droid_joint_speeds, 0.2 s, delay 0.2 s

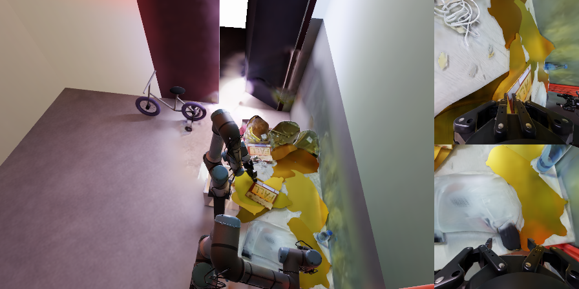R joints 90 -77 110 -123 -90 104, 523 -174 103, 0 0 -100, 97 -24 0, 87. L joints 122 -80 162 -182 -136 166, 255 398 40, 49 -55 -67, 45 -50 74, 14. Camera 102 -463 1626, -9 58 -81, 99 16 0

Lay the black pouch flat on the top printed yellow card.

[0.01, 0.01, 0.00, 0.00, -0.03, -0.01, 0.00, -0.59, -0.83, -0.16, 1.10, 0.82, -0.46, 0.85]
